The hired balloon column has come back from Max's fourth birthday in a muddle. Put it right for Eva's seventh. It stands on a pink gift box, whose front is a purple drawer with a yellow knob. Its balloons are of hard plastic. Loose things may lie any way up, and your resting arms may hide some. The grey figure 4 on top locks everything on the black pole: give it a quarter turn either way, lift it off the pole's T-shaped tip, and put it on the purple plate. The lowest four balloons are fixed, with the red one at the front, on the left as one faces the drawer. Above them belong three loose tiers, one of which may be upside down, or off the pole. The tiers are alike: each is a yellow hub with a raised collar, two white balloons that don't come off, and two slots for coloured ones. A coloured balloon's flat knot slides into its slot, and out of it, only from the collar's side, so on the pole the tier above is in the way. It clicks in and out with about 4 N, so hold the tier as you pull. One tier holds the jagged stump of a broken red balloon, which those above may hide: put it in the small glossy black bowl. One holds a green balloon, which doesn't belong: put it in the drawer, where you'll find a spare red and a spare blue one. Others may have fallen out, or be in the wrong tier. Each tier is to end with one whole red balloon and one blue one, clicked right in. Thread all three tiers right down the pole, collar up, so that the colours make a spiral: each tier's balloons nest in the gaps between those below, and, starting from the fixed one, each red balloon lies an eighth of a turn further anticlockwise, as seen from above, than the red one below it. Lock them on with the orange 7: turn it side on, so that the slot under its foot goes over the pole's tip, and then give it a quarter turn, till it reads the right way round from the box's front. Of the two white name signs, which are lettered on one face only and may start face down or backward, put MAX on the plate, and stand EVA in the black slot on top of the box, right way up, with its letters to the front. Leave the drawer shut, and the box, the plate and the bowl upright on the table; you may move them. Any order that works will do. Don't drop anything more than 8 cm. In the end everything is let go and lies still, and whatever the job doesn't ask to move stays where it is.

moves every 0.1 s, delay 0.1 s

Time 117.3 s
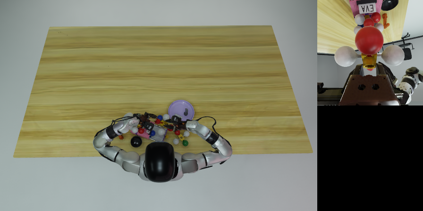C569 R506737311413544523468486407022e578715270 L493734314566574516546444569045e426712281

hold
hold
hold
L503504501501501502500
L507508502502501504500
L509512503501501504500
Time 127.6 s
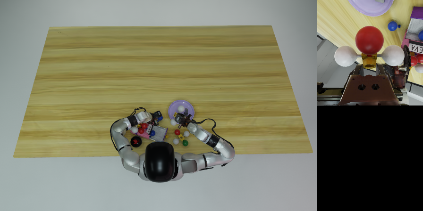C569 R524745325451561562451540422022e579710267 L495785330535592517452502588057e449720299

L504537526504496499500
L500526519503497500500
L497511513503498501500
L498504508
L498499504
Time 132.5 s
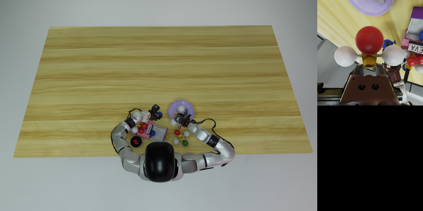C569 R524745325451561562451540422022e579710267 L502773338560571537425534557039e444729292

L522425506501470457490e495532473
R499500501499501500490 L519428508502470458490
R499500502498503501490 L514431510503469459490
R496502506495507502490 L511444508503472464490
R494504508492510502490 L508455506503476469490
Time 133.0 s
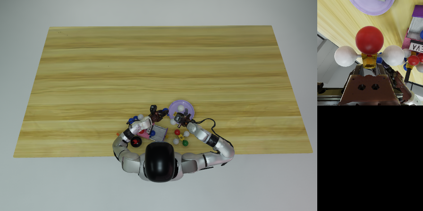C569 R524745326452560563450540423022e578711269 L511753337569539562437574524039e443741282

R495504508492510501490 L505471505503482479490e529524483
R499507505492510500490 L505481503503487485490e526519486
R500505502495506500490 L504487501504494493490
R499501501498502501490 L503488500504499497490
L503489498504501497490
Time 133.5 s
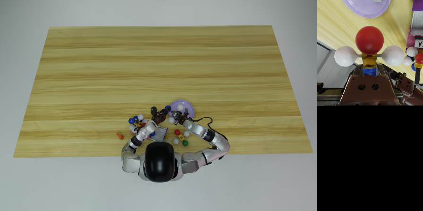C569 R522746329458565564440533427022e575715276 L513747339559524577451587510039e453750275

L503489498503501497490
L503489498503501497490
L503489498503501497490
L503491499503501498490
L502494499
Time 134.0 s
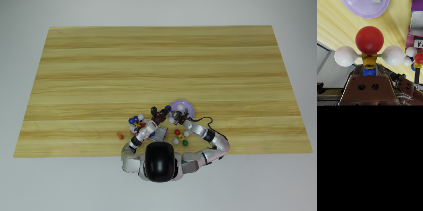C569 R521746328457565563440533427022e575715276 L514744338561521576454588513039e453750275

L499498501
hold
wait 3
L500502499
L502504496500498499490
L503507496
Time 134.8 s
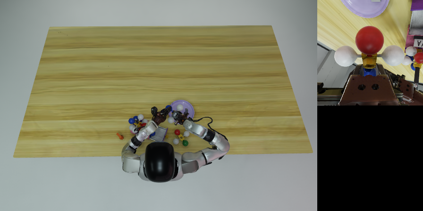C569 R521746328457565563440532427022e575715276 L514744338560520577454588513039e453751275

L505508497
L503509498501499500490
L501512498
L500510498
L501506499
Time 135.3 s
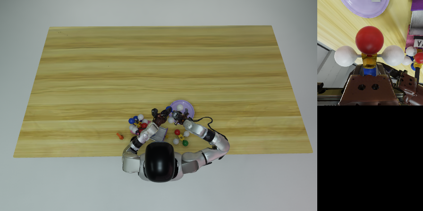C569 R522746328458565563440532427022e575714276 L514746338559518579455588514039e454752272

L502506502499500502490
L504506505
L504505504
L502505501
L499505498
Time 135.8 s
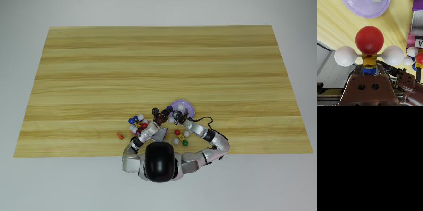C569 R522746329458565564440533427022e575714276 L515747339559519579454587514039e455752273

L498506497500500502490
L499505497
L500503498
L501505500500499501490
L501508501501499502490
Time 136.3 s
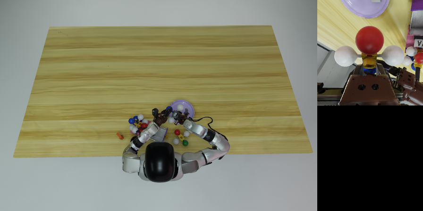C569 R522746329458565563440532427022e575714276 L515748338558519579452587515039e455752273

L501511502501499503490
L501511503501499503490
L500511502499498503490
R497500499 L499511501498498503490
R497499498 L497507500497499502490
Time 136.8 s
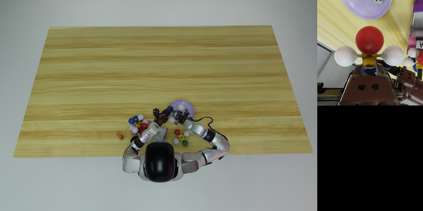C569 R523746329459565564439533428022e575714276 L516748339558516580452586518039e455752273

R497499498 L495504499496500501490
R497499498 L493503501496500501490
R498499500 L491502504497500501490
L492503504
L493504504
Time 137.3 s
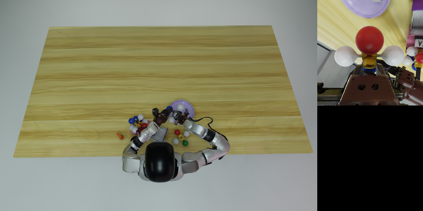C569 R522746329458564564440532427022e575714276 L515748339560518578452586517039e454752273

L494504504498497500490
L494504503498497501490
L494505503498497501490
L494504503498497501490
L495504503499497501490
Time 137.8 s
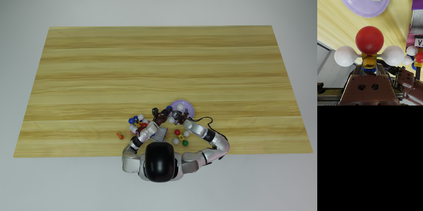C569 R522746329457564564440532427022e575715276 L515748339560518578452586517039e454752273

L495504503
L495504503
L495504503
L496504503
L496503502
L496503502
L495504502
L495504502
L495504502
L496504502
L499506501500497502490
L502508499501497504490
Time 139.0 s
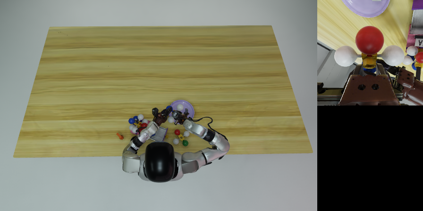C569 R522746329458564564440533427022e575715276 L515748339559518579453587516039e454752273

L502510500501497504490
L501511501500498504490
L500511501498500501490
R498499499 L499511501496501499490
R498499500 L498511500494502498490
